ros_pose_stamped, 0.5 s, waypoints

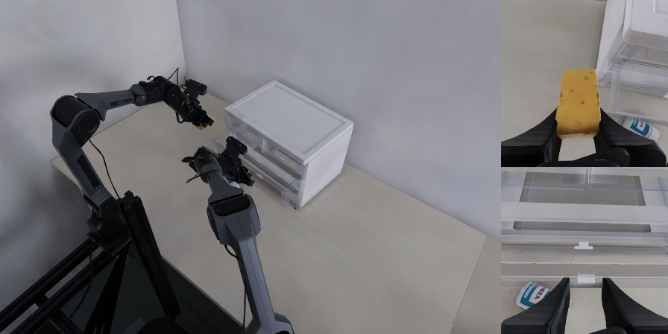R 377 95 107, 66 -9 -74, -12 -99 2, 28. L 397 296 208, 53 3 -84, 6 -100 0, 24. Camera -213 -412 951, 54 44 -72, 63 -77 0
right_pose: {position: {x: 0.3768, y: 0.0955, z: 0.1072}, orientation: {x: 0.932, y: -0.050, z: 0.357, w: 0.031}}
right_gripper: {position: 0.0285}
left_pose: {position: {x: 0.3967, y: 0.2956, z: 0.2082}, orientation: {x: -0.960, y: -0.026, z: -0.279, w: 0.009}}
left_gripper: {position: 0.0239}

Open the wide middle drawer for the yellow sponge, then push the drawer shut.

right_pose: {position: {x: 0.3116, y: 0.1046, z: 0.1062}, orientation: {x: 0.932, y: -0.054, z: 0.356, w: 0.035}}
right_gripper: {position: 0.0144}
left_pose: {position: {x: 0.4002, y: 0.2193, z: 0.1898}, orientation: {x: -0.966, y: 0.083, z: -0.245, w: -0.019}}
left_gripper: {position: 0.0179}
